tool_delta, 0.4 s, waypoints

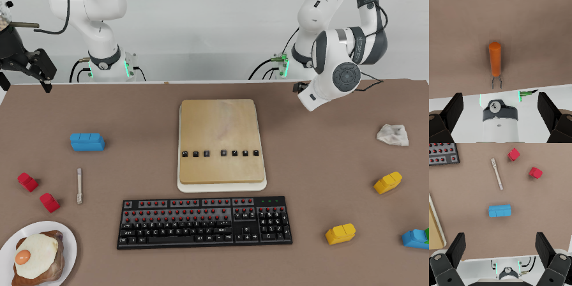R -392 509 506, -1 100 4, -100 -1 5, 87. L 358 813 811, 7 78 62, -99 -3 14, 88. Camera 876, 2 81 59, 100 -2 0

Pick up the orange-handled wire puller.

L503494503503501499500
